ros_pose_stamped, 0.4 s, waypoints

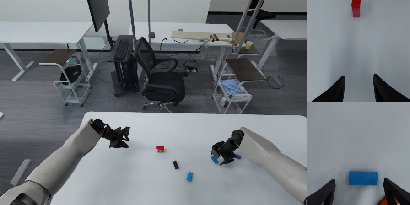R 521 -306 32, -15 31 -94, 90 43 0, 67. L 575 208 105, -1 -64 -77, -100 1 0, 38. Base. Camera 159 61 887, 68 0 -73, 0 -100 0
right_pose: {position: {x: 0.5211, y: -0.3064, z: 0.0315}, orientation: {x: -0.527, y: -0.832, z: -0.092, w: 0.148}}
right_gripper: {position: 0.0673}
left_pose: {position: {x: 0.5754, y: 0.2077, z: 0.1051}, orientation: {x: 0.662, y: -0.667, z: 0.240, w: 0.243}}
left_gripper: {position: 0.0384}
base: {forward: 0.0000, left: 0.0000, turn_left: 0.000}

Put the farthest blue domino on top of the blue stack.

right_pose: {position: {x: 0.5256, y: -0.2996, z: 0.0118}, orientation: {x: -0.531, y: -0.829, z: -0.095, w: 0.147}}
right_gripper: {position: 0.0693}
left_pose: {position: {x: 0.5754, y: 0.2076, z: 0.1051}, orientation: {x: 0.662, y: -0.668, z: 0.240, w: 0.243}}
left_gripper: {position: 0.0389}
